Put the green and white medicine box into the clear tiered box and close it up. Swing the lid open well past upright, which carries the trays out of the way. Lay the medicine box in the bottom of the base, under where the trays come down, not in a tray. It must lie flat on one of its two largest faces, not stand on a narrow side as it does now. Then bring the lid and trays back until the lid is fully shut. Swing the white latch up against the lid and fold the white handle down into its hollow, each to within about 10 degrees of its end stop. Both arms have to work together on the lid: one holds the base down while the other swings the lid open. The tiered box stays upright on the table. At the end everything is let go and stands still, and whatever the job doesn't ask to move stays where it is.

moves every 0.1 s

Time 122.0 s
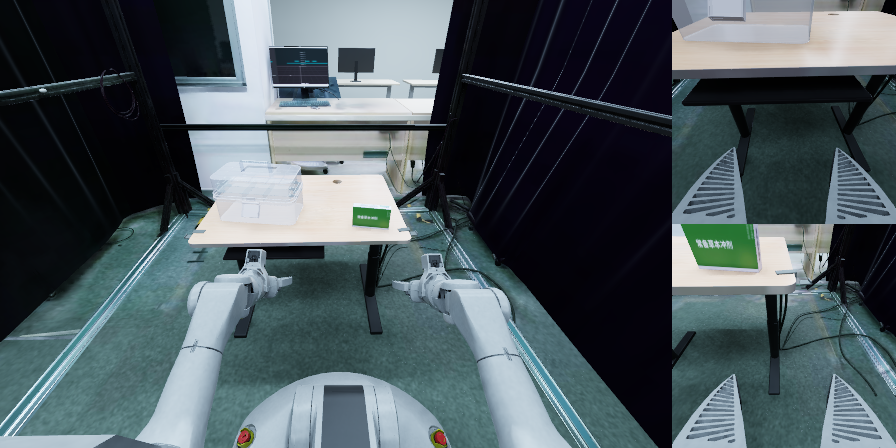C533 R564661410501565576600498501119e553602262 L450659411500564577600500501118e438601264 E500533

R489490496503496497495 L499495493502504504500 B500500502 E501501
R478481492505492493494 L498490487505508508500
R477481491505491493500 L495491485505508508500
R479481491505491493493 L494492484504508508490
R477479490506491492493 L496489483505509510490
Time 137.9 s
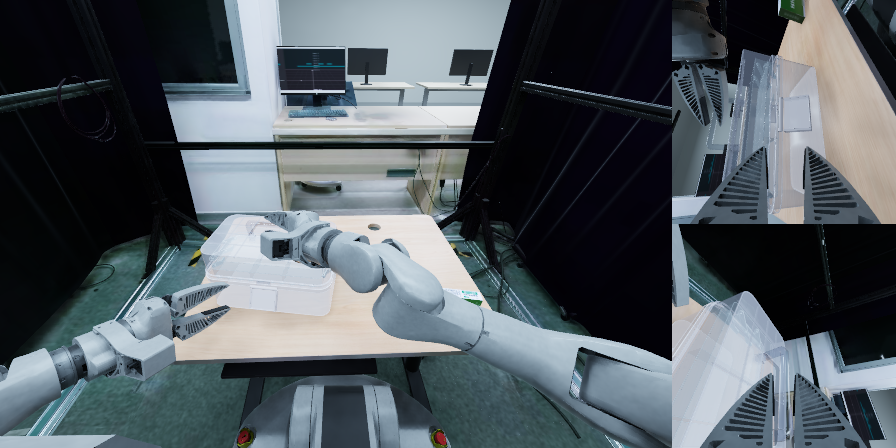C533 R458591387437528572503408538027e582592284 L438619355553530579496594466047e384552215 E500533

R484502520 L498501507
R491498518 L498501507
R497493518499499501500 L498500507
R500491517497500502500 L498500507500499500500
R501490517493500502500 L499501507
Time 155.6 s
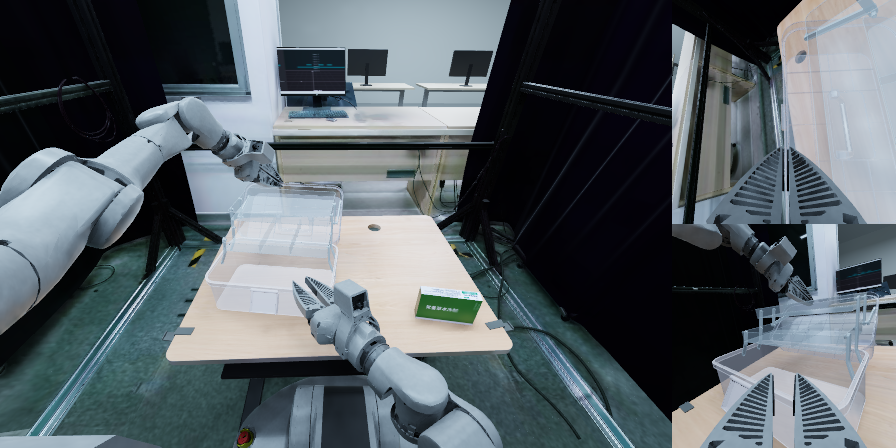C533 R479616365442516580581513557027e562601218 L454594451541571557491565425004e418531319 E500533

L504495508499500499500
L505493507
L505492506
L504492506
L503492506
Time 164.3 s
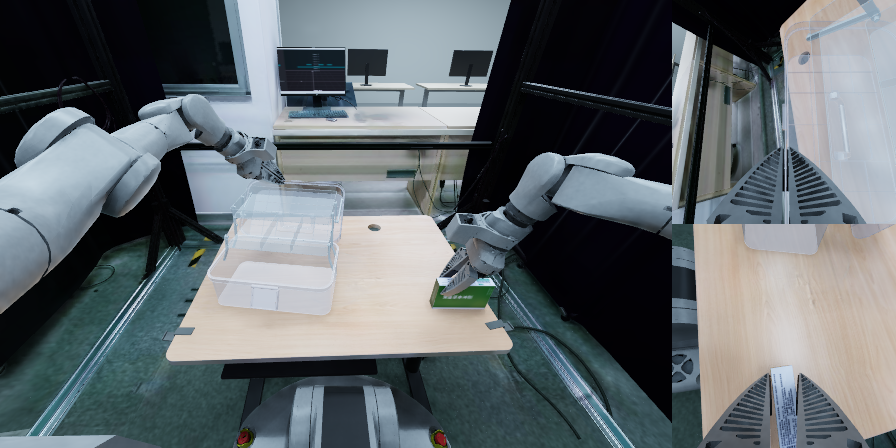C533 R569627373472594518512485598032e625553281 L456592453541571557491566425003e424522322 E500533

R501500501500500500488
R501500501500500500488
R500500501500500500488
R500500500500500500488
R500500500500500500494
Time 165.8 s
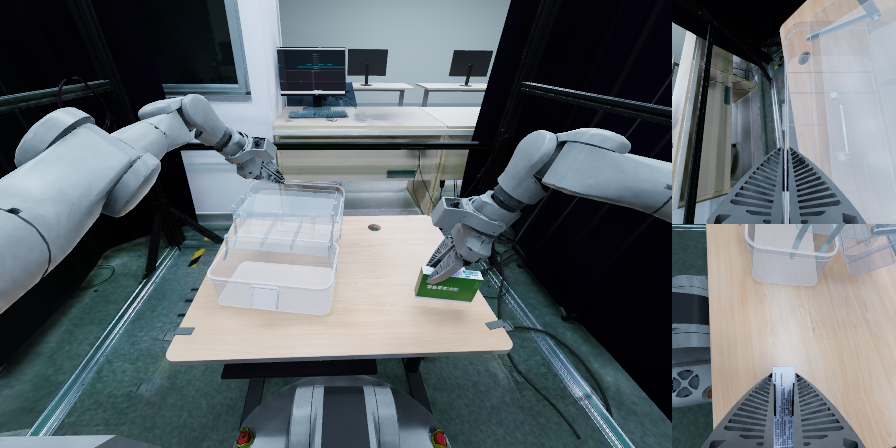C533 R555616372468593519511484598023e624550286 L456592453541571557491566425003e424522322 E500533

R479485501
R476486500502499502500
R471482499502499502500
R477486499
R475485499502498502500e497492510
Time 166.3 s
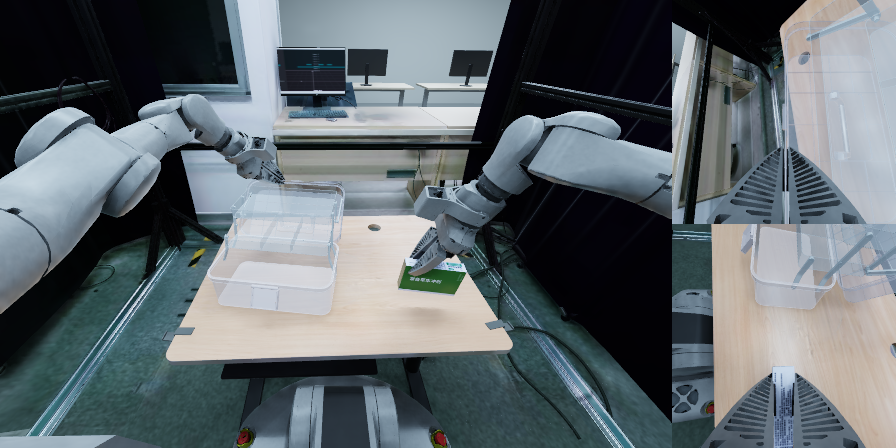C533 R544610371465592521510482598023e621550291 L456592453541571557491566425003e424522322 E500533

R470483498503498503500e496492511
R478483502504499502500
R477485500503499501500
R471484498503498502500
R475486499502498502500
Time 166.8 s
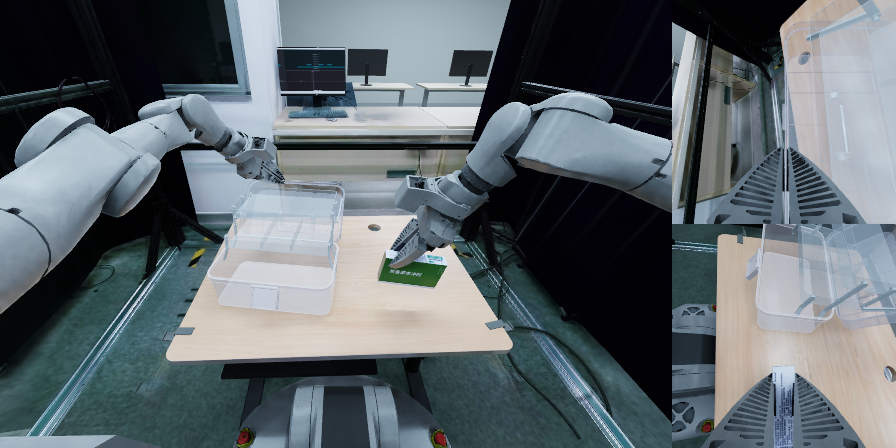C533 R531603370462589524508477597023e618548295 L456592453541571557491566425003e424522322 E500533

R476487499502498502500
R470484498503498503500e491494514
R476487498502498502500e494493511
R477487499503498501500
R470485499503498502500
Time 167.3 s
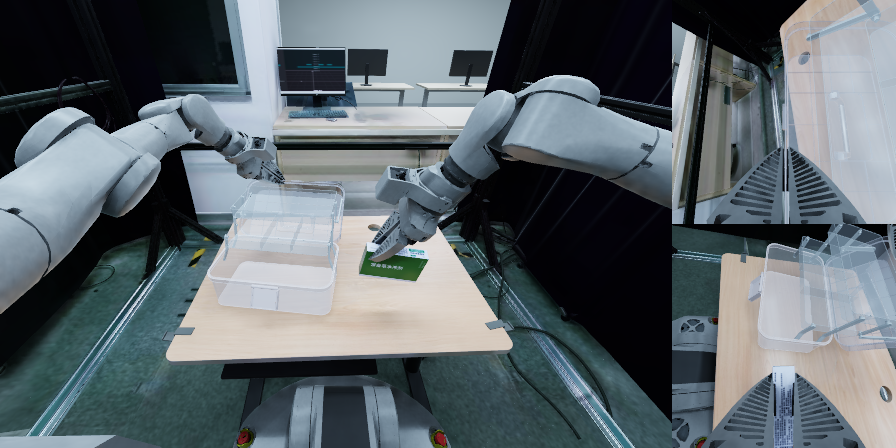C533 R519597369458587526507474596023e614547301 L456592453541571557491566425003e424522322 E500533

R475488498502498502500
R474488499503498503500
R468487498504498503500
R474492496502498502500
R475493496501498502500e490498510
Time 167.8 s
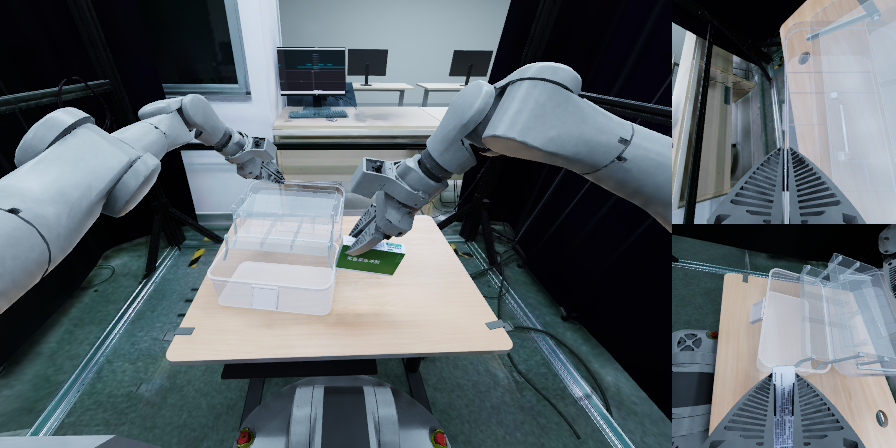C533 R506592368454584528505470595023e607549306 L456592453541571557491566425003e424522322 E500533

R474492499502498503500e490497510
R476491500503498503500
R486495500
R487497499501499501500
R486498499501499501500
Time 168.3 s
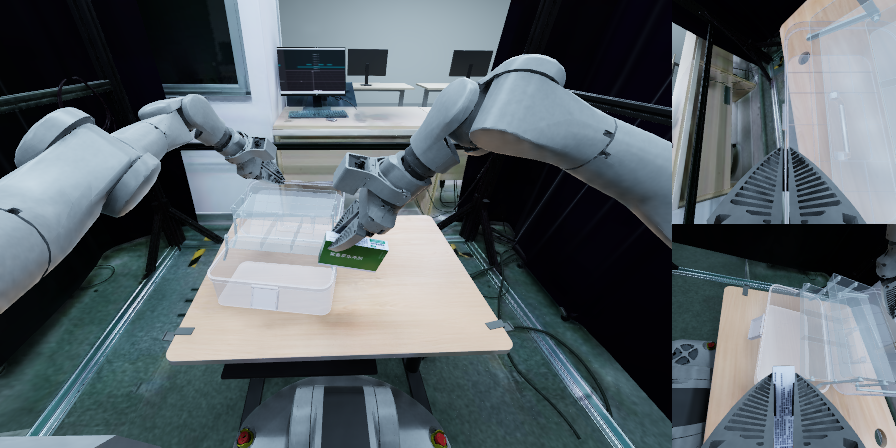C533 R497589367450581530504467594023e603549310 L456592453541571557491566425003e424522322 E500533

R487498500501499501500
R490499500501500501500e499495503
R491499501e501493502
R494496503502500501500
R494496502
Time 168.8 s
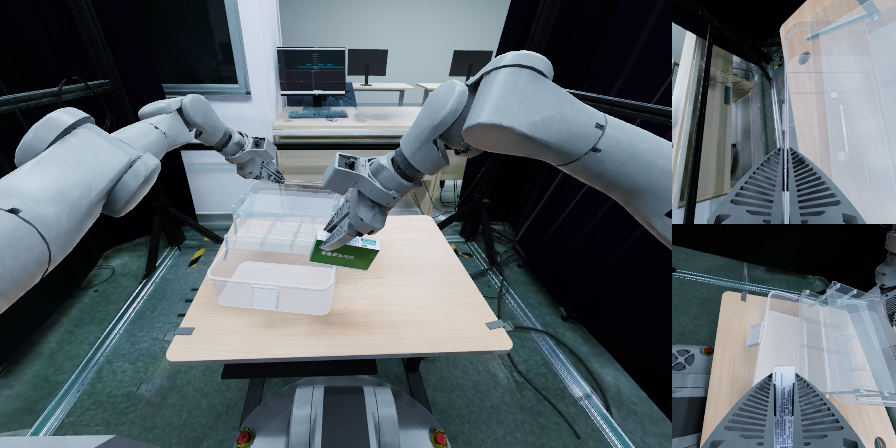C533 R493588368449580531504466594023e602547311 L456592453541571557491566425003e424522322 E500533

R493499499
R492499499501499501500
R494499500e503492501
R496499500e504491501
R500495504
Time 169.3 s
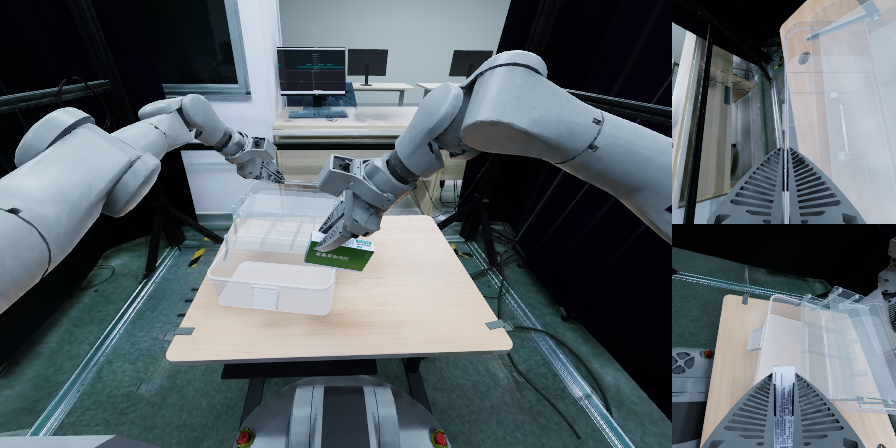C533 R491588367448580531504465594023e602546312 L456592453541571557491566425003e424522322 E500533

R500498502
hold
hold
R484500500501497503500
R469502500502495506500
R474505498502496504500
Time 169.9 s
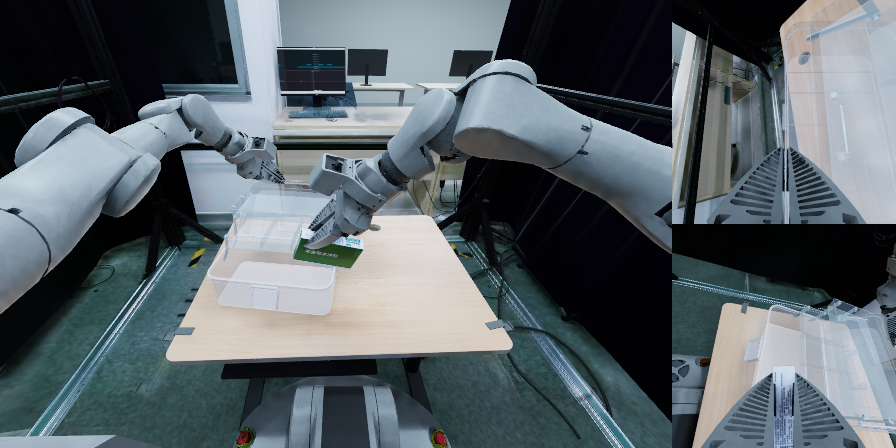C533 R484588367443576531502463593023e600548312 L456592453541571557491566425003e424522322 E500533

R476508497502496504500
R470509499502495505500e496508500
R469514499502494506500e496510498
R471512502502495506500
R473519504503495506500
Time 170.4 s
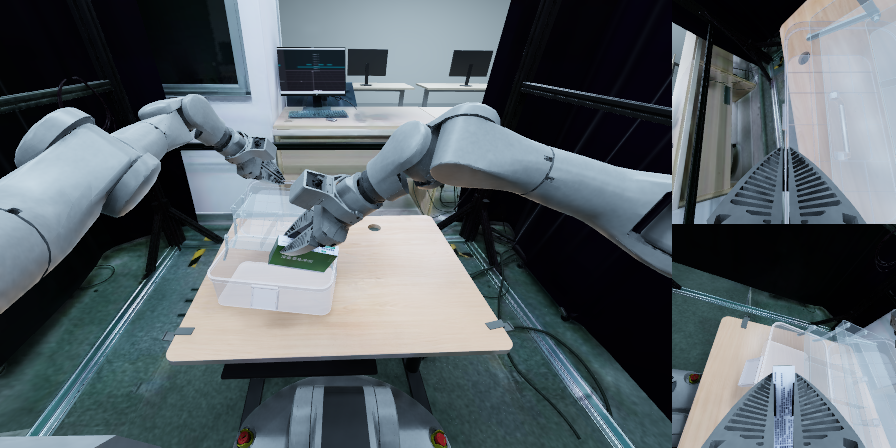C533 R470593368434569530497458591023e598554311 L456592453541571557491566425003e424522322 E500533

R472525504503494506500
R482518501501496504500
R484517502501495504500
R480523506503494505500
R480527505503493504500
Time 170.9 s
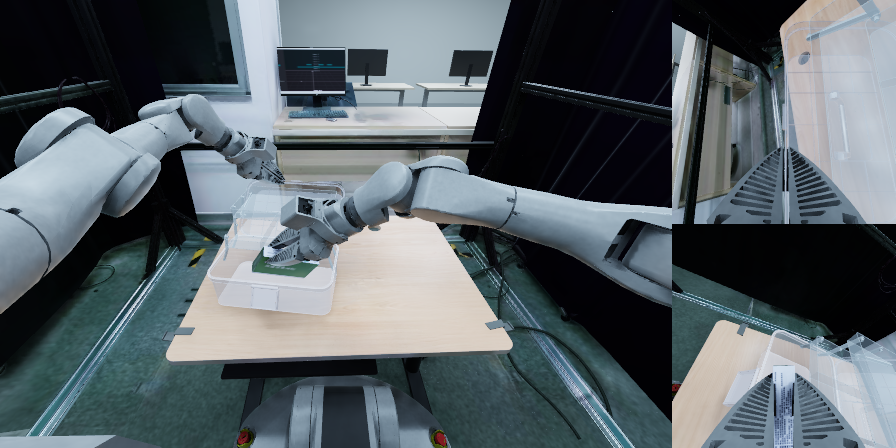C533 R461603371426562526492453588023e596561308 L456592453541571557491566425003e424522322 E500533

R482524504503493503500
R484520505504493503500
R486518505504493502500
R488516505504492501500
R488514506504492500500
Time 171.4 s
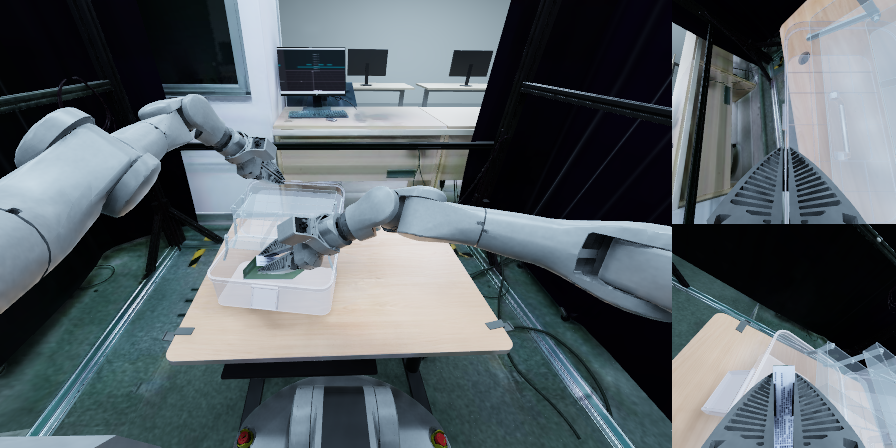C533 R454611375421558522484446583023e592565308 L456592453541571557491566425003e424522322 E500533

R489513506504492499500
R489510506505491499500
R490507506506491499500
R491506505506491498500
R492507503508489496500
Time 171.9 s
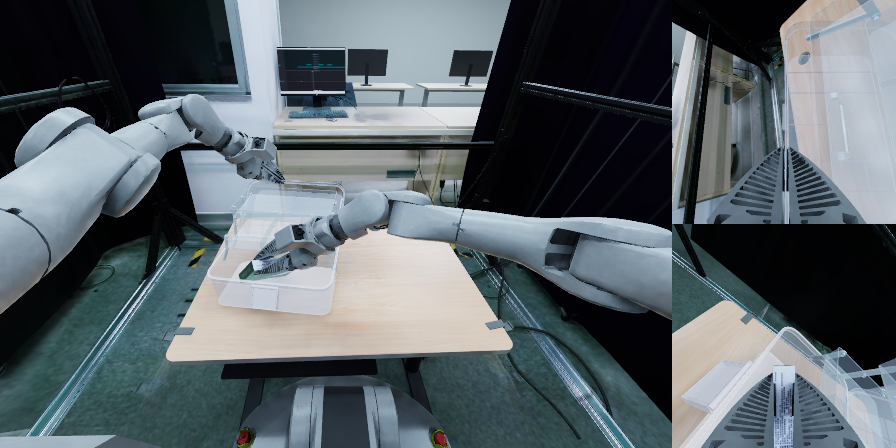C533 R450617378420559515468439573023e584565311 L456592453541571557491566425003e424522322 E500533

R493507503510488494500
R494508502511488493500
R494509501512488493500e483495508
R495513498513488492500e486497506
R496516496513489492500
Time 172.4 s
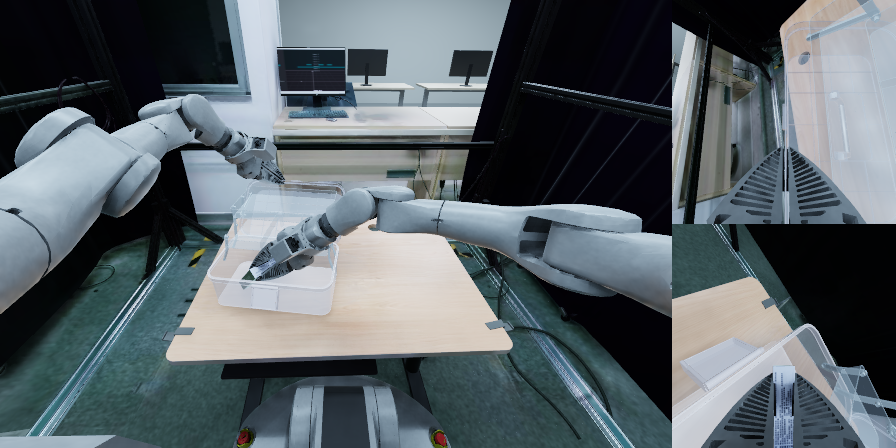C533 R449624378426567512446432550023e577563315 L456592453541571557491566425003e424522322 E500533

R497514496510492493500
R497509498508494496500
R497504499504497498526
R498501499501499499526
R499500501500500500516
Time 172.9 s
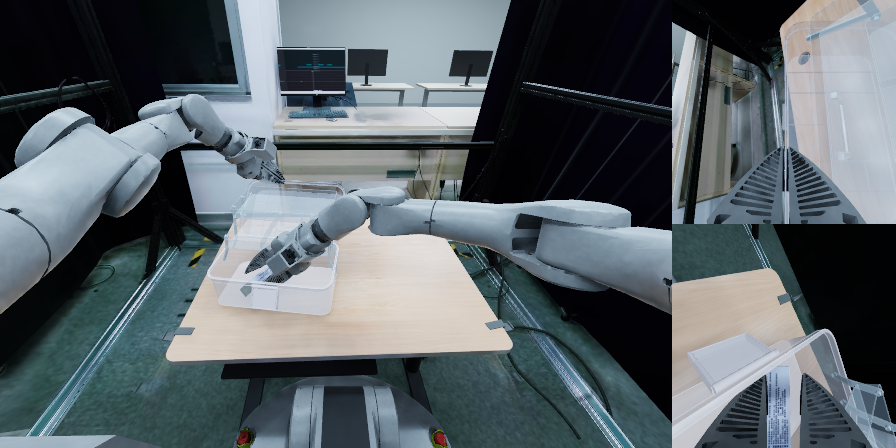C533 R448627378429569513439431539046e576562316 L456592453541571557491566425003e424522322 E500533

hold
hold
hold
hold
R504503498500497498512
R507506496501495495512
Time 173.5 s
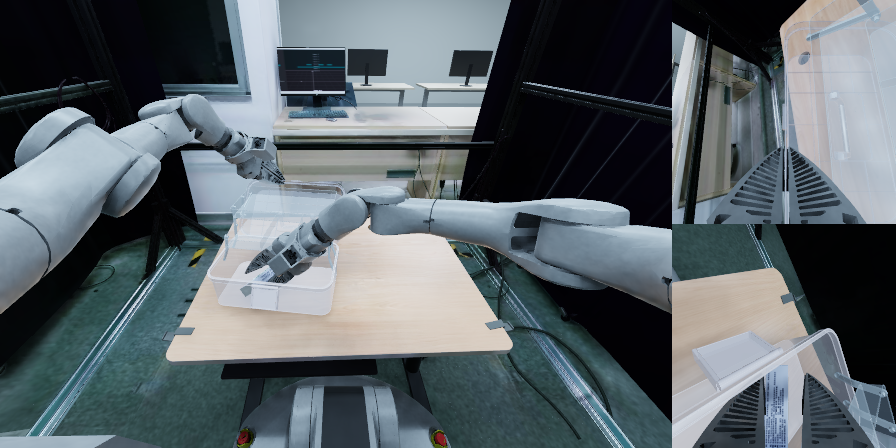C533 R449628377430571512437432538054e575561316 L456592453541571557491566425003e424522322 E500533

R509507496501493494518
R509507497502493494513
R506505499502496496507
R505504499501496496512
R506505498501496496512
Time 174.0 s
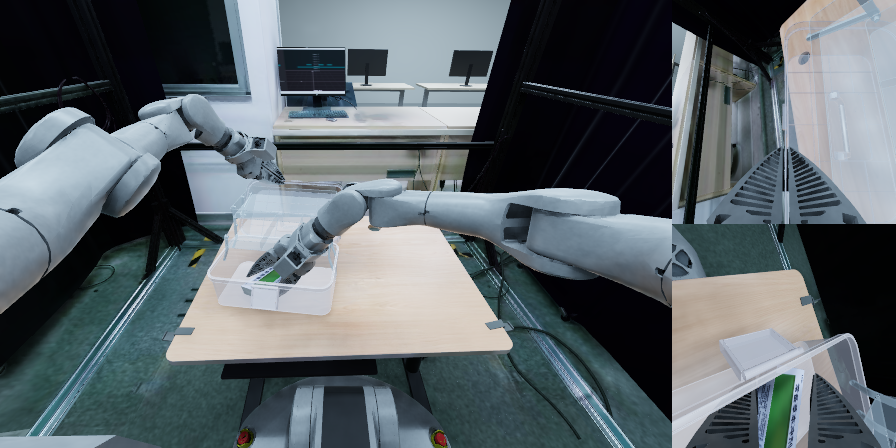C533 R452631376435576507429437530076e572559318 L456592453541571557491566425003e424522322 E500533

R505504498501496496507
R504504499500497497500
R504502500500498498506
R506503499500498498506
R507503498
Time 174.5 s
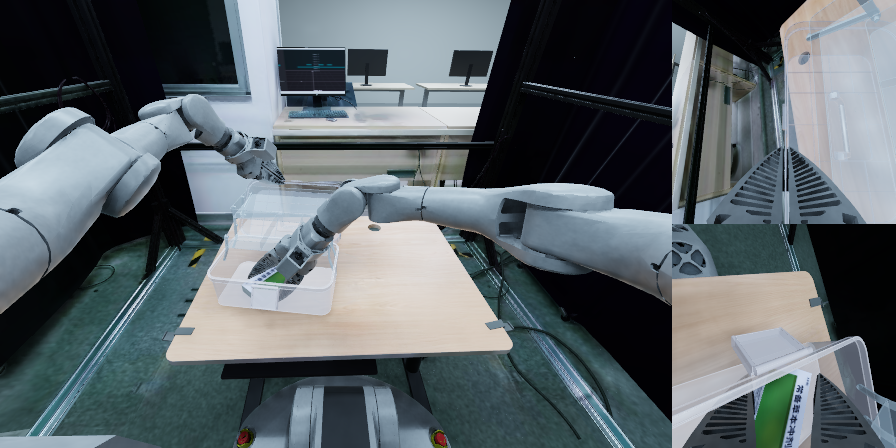C533 R454632375438578505425439527083e571557319 L456592453541571557491566425003e424522322 E500533

R506503499501498498500
R505502499
R503501500
R502501500
R503502501
R503502501
R503502501
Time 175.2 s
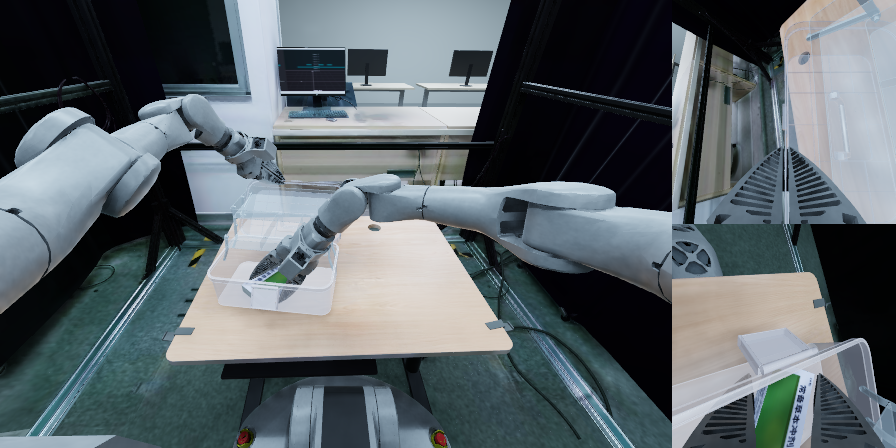C533 R455633375439579504424440525084e571557319 L456592453541571557491566425003e424522322 E500533

R502501500
hold
hold
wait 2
R503491502499503501500
R507481504498505502500
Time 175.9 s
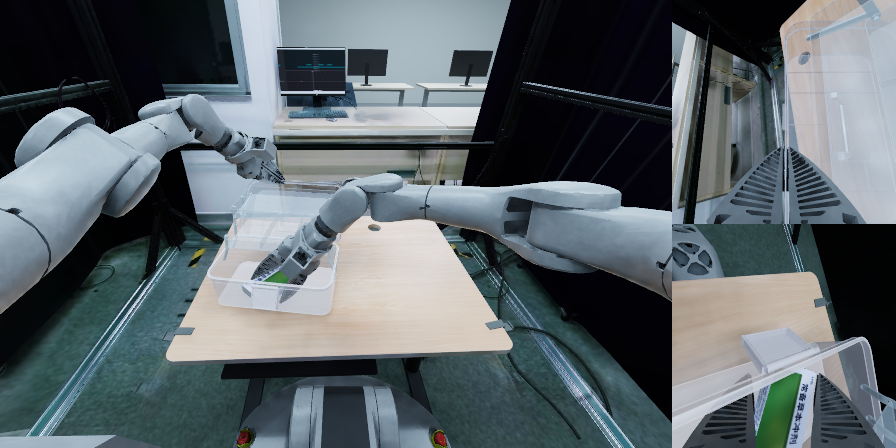C533 R457631375439579505425440527084e574557319 L456592453541571557491566425003e424522322 E500533

R509470506497507503495
R511467507497509504495
R512465506496510504495
R514465504495511504495
R509477504498507503495
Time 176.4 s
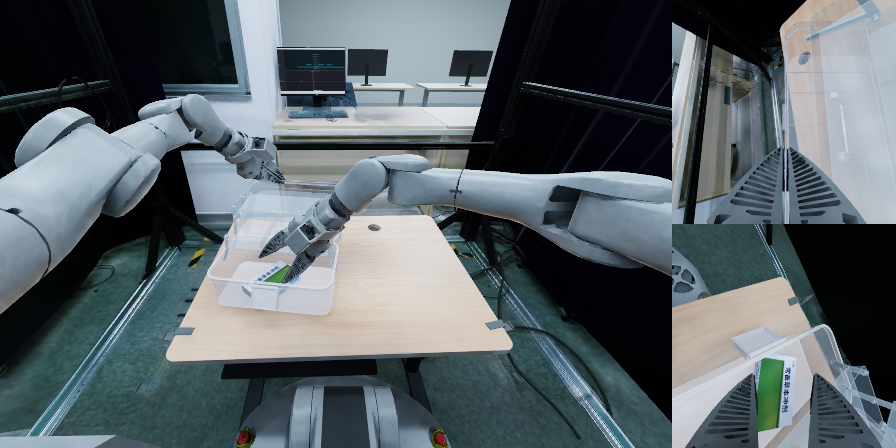C533 R462616377436576510433438542074e584553318 L456592453541571557491566425003e425521322 E500533

R510478502497508503495 L499500499
R511469499494511504495 L499499497501499500500
R509476500496508503495 L499499497e530464506
R511477500496509504495e516501493 L499498497503499500500e539454507
R512470497493513505495e520501490 L501491494504499500500e534458503
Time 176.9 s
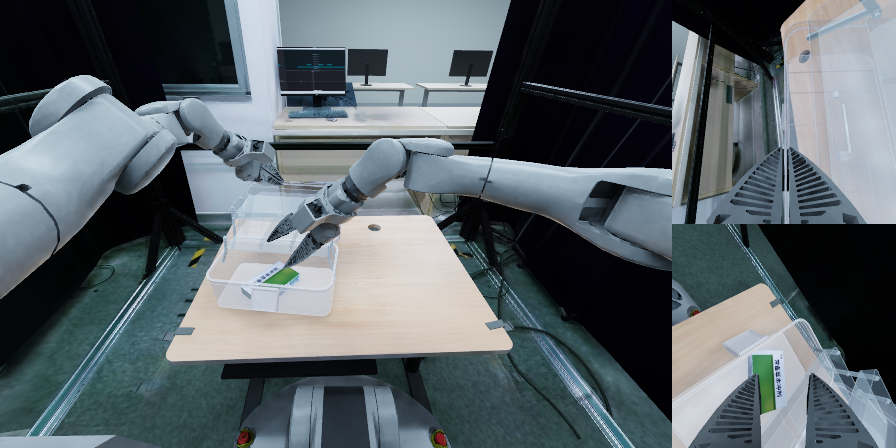C533 R466603376433573515445438556064e593551315 L455593452541569559492567427004e432513324 E500533

R511480495494511504495 L503490496503500500500
R509479498497509507495 L504490495505500499500
R507469500498510513495 L501490495505503498500
R505481501498507509495 L500493496503502499500
R504498500498503502500 L499498499
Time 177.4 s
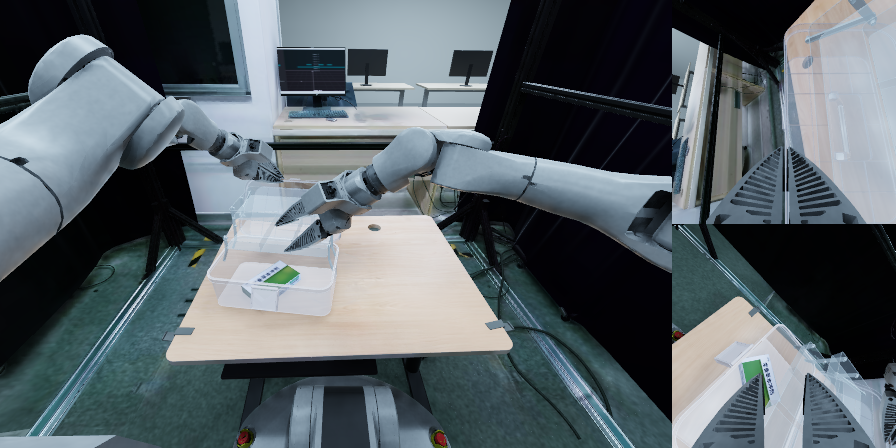C533 R470592376427565522462435566054e601552310 L456589450543565562492572431003e436506323 E500533

hold
R499499499
R498498499
R498498499
R499498499
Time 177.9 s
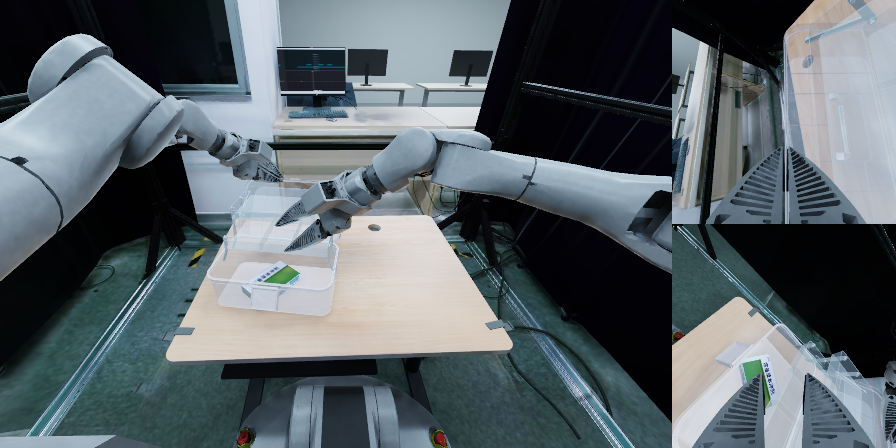C533 R470592376427565521462436567053e601552310 L455589450543565562492572431003e436506323 E500533

hold
hold
hold
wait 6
L500501499498501498500
L500501498497502496500
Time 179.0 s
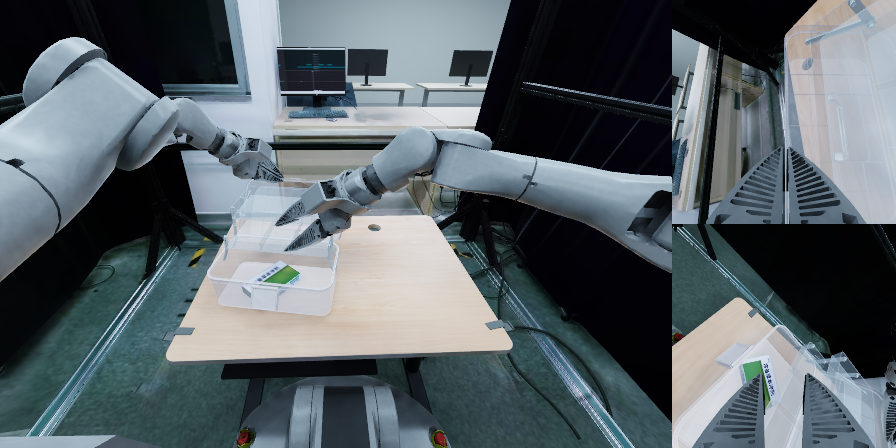C533 R470592376427565521462436567053e601552310 L456589449545565561492571430003e433508323 E500533

L498503498498503495500
L498504499498504495500
L497504499500504495500
L496506498501503496500
L496508496503503497500
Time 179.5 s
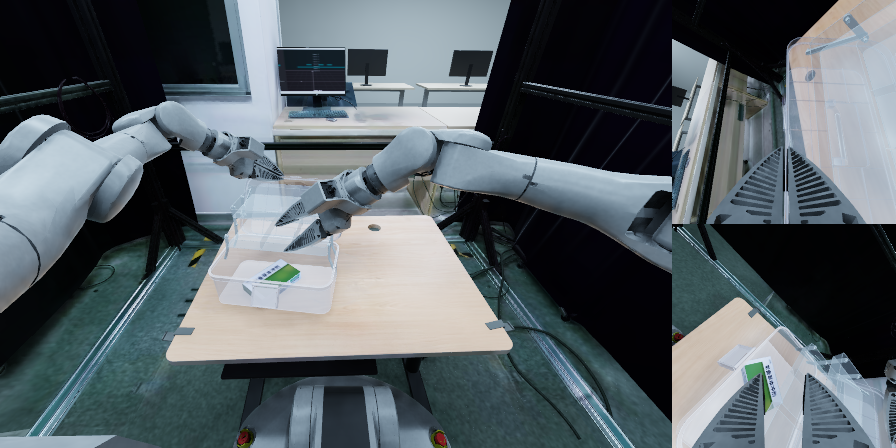C533 R470592376427565521462436567053e601552310 L456587450554560559494573432003e419524320 E500533

L498507496504504497500
L498506496505503497500
L499505496506503498500
L499504495506501499500
L499503494505500500500
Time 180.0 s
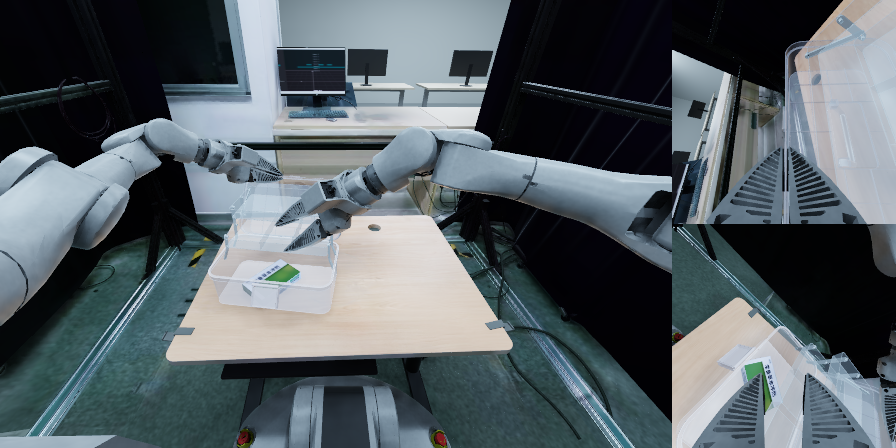C533 R470592376427565521462436567053e601552310 L456586449559551562494580440003e414531317 E500533

L498501492505497501500
L498502488505496502500
L499507489
L499511493
L500510496
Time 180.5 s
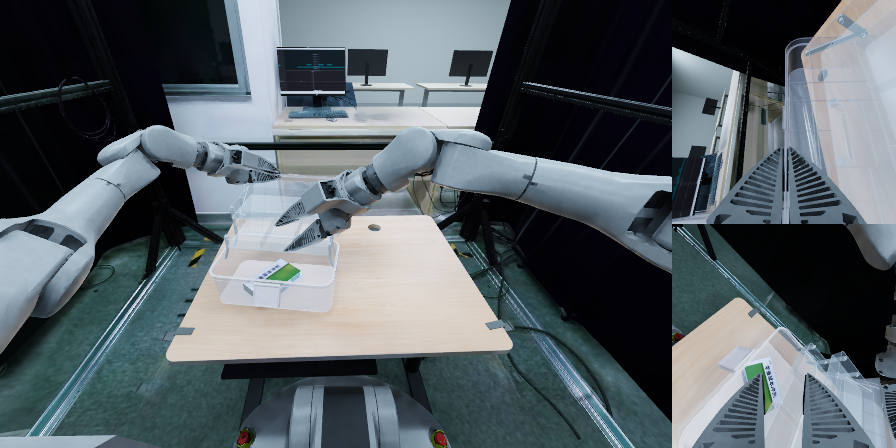C533 R470592376427565521462436567053e601552310 L455584447556547569496584446003e403547306 E500533

L500508497
L501507497
L501507497
L501506498
L500506498
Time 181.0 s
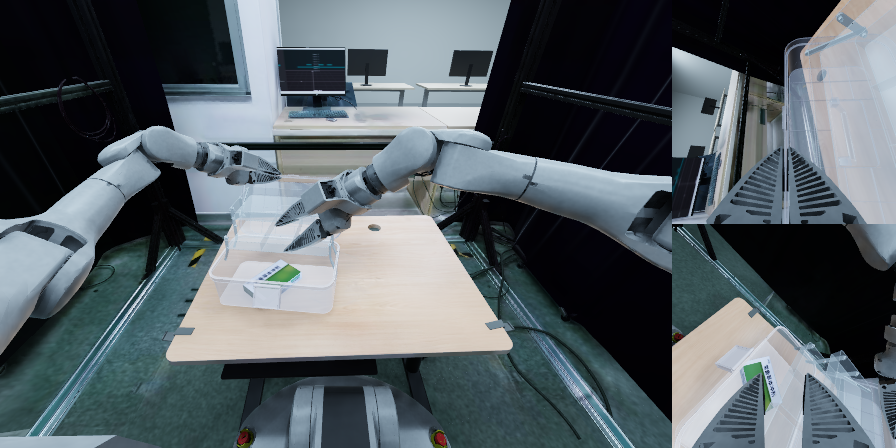C533 R470592376427565521462436567053e601552310 L455584446556547568495584446003e403547306 E500533

L500505498
L500505498
L500504499
L500502500
hold
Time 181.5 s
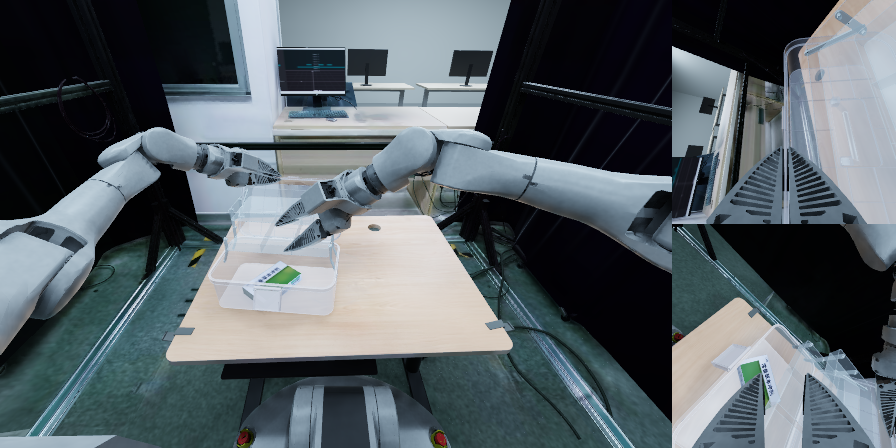C533 R470592376427565521462436567053e602552309 L455586446556548568495583445004e403547305 E500533

hold
hold
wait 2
R505487501500503506495 L500497497
R511473503500506512495 L499495493502499501500
R514470506499508515495 L497491488506497500500
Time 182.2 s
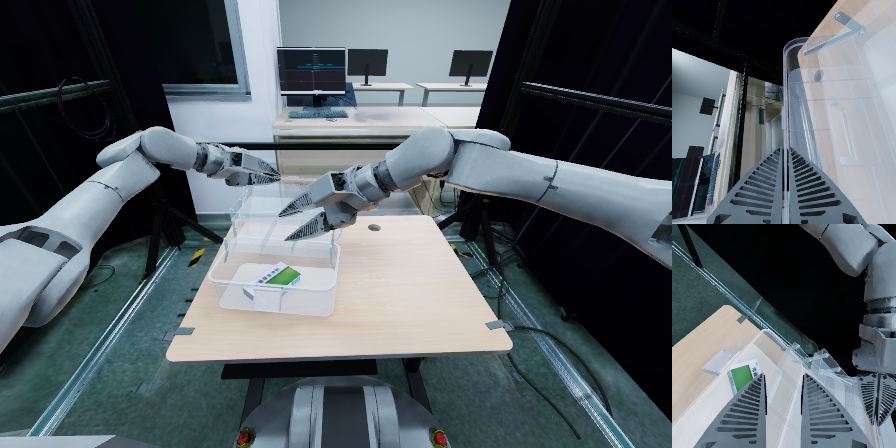C533 R472584377421556526474432569047e606553306 L455584444555547569495585447004e401550302 E500533

R512470507498509515495 L496490484509497499500
R511471510498510515495 L495489478512497499500
R510472513499510514495 L495489473514497499500
R510476516498510514500 L495491470515497499500
R510477518497509515500 L496494469515497499500
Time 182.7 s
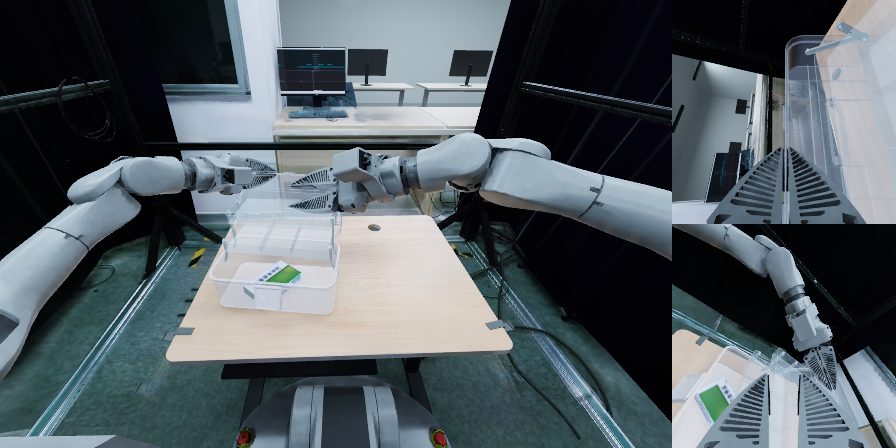C533 R477568383414535538505432573039e613556297 L454576433552527581498595469003e392561282 E500533

R508481520496509515500 L496496468516498499500
R508485522495509515500e498516491 L497497468517498499500
R506489523494508514500e494517495 L498500467517498499500
R503494522493506513500 L499501466517498498500
R501493525493505510500 L498503465517498498500
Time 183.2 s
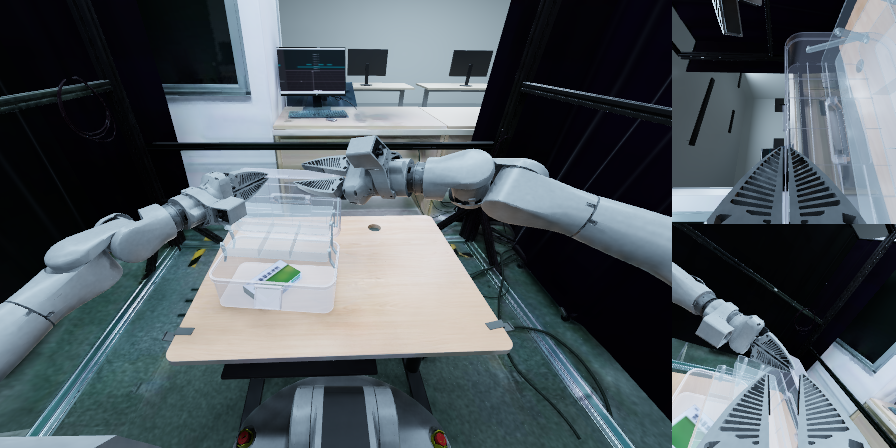C533 R480561395414519547530444577039e612562294 L452573418549499587501600501003e389570262 E500533

R501493527493505508500 L498505465517498498500
R500494529493504505500 L498507466516498498500
R499494530494503503500 L498509467514498498500
R496494529495501499500 L498511468512498498500
R495496528494500496500 L496512470510498498500
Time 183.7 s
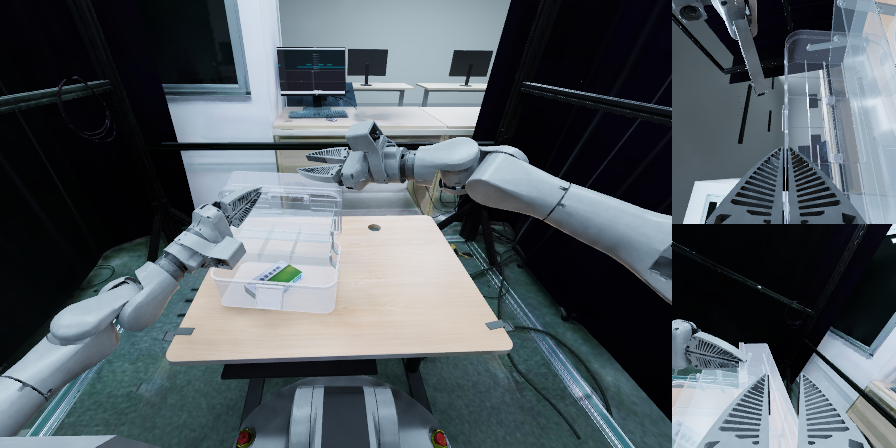C533 R480560409416521550537455581039e604562302 L452575401546473585503596529002e392578248 E500533

R493500526494499493500 L495513474508497498500
R492502524495498491500e473484528 L495513477507497498500
R491506520495497489500 L495512480505497498500e504504488
R490509517495496488500 L495512482503497499500e502502489
R490513512496496487500 L495511485503498500500
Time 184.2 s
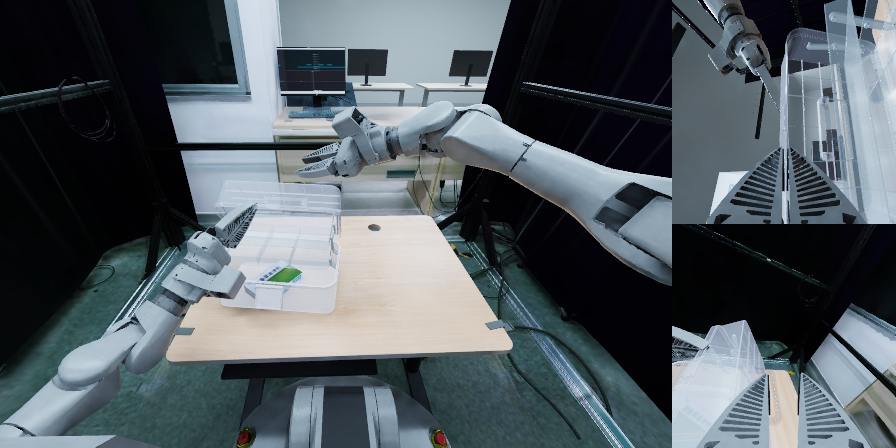C533 R477566418419542542524459588039e592553315 L451580390542463583504592539003e395581242 E500533

R490514510496496486500 L496511486
R490515505496496488500 L496509489502499500500
R490511503498497490500 L496507491
R492511501499498492500 L496505493501499500500
R494509500499498494500 L497504495
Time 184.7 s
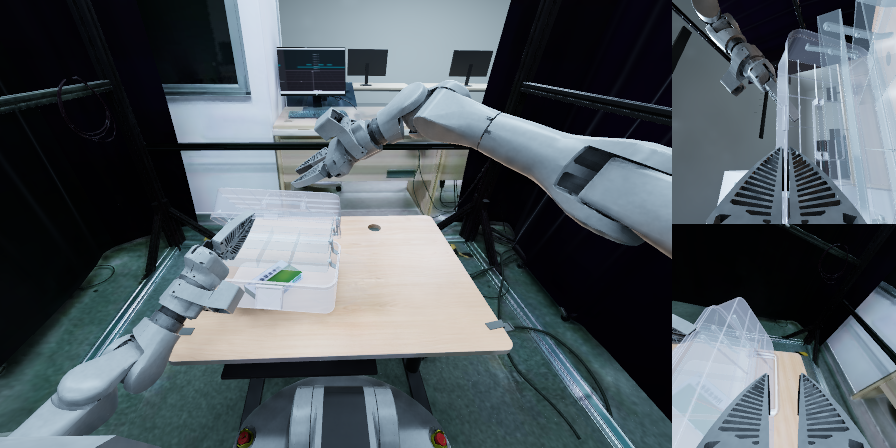C533 R473574419426558534512461591039e581545321 L450583386542461582505591541004e396582239 E500533

R496508500499499495500 L497502497
R496506500499499496500 L497501498501500500500
R497505499500499496500 L497501498
R498505500500500497500 L498501499
R498504500500500497500 L498500499501499500508
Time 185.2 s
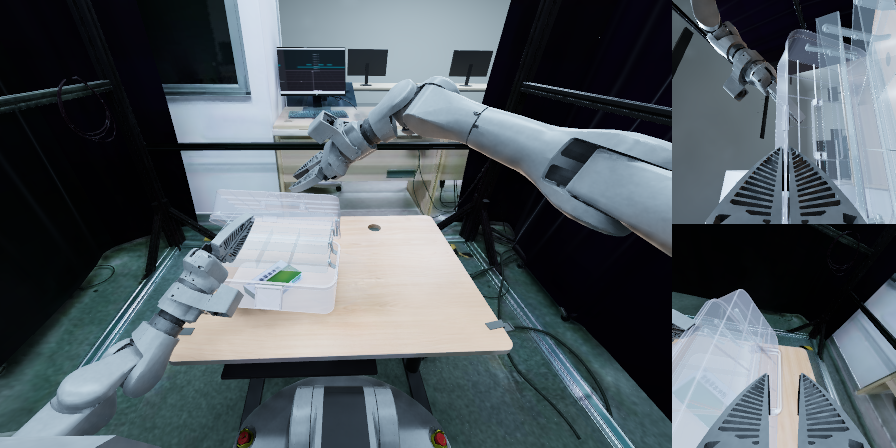C533 R471578418429563532509463592039e578543323 L450584384542460582505591542005e396582239 E500533

R499505500500499497500 L498500499
R499504501 L498500499
R498503501500499498500 L498501499
R499502500 L498500499
hold
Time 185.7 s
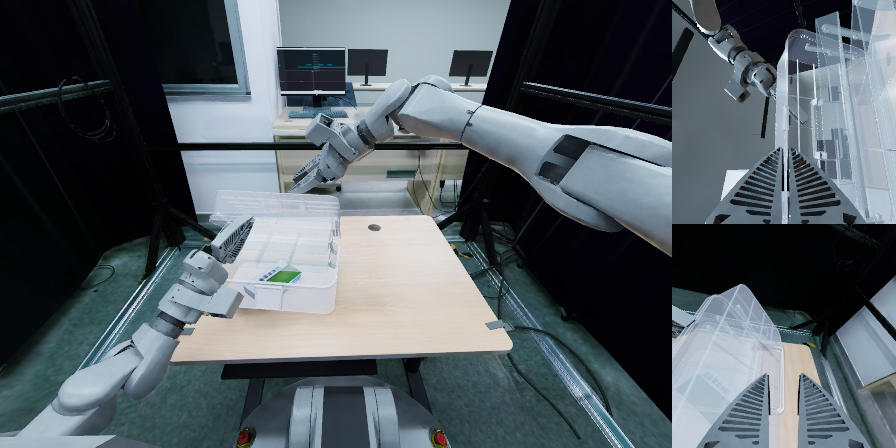C533 R471579418430565531507464593039e576542323 L450584384541460582505590542005e396582239 E500533

hold
hold
hold
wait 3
R491508504501500500500
R483516508502500500500
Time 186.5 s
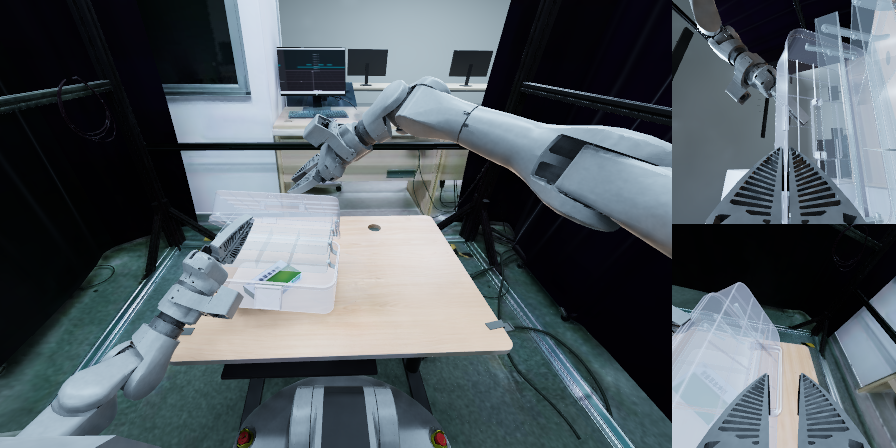C533 R469581420431565532507462592039e574542324 L449584384541460582505590542005e396582239 E500533

R479520509
R479520509
R479519509
R478520509
R486512506 L500500500500500500519
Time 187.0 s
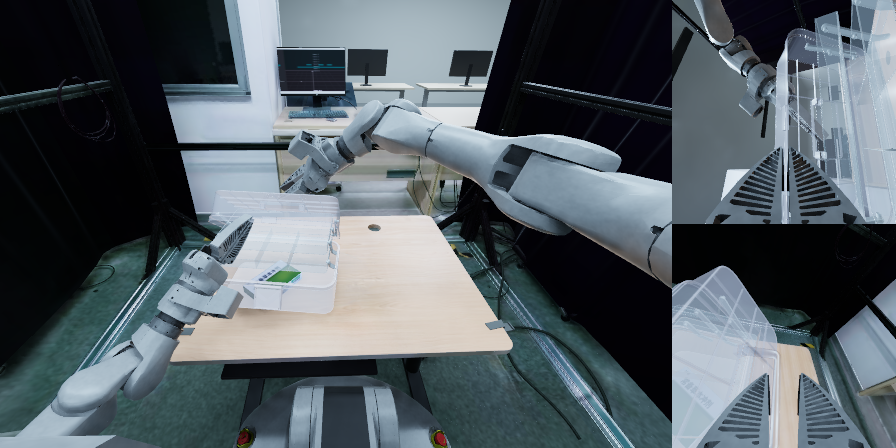C533 R461589424431565532507461592039e562545324 L449584384541460582504590542005e396582239 E500533

R494504503 L500500500500500500519
L500501498500501500512
L499502497
L493509485
L488515474
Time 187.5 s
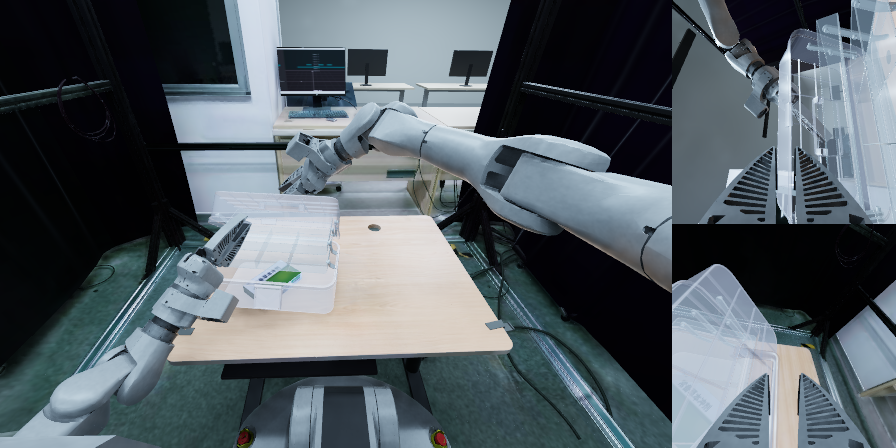C533 R459590425431564532507462592039e560545324 L447585380541459581505590544022e395581237 E500533

L492516480
R500499498503500499500 L495516482496501497500
R500498495506500499500 L494515479494502495500
R501500491509501499500 L498515478490505492495
R503502488511501499500 L502514481488506490495
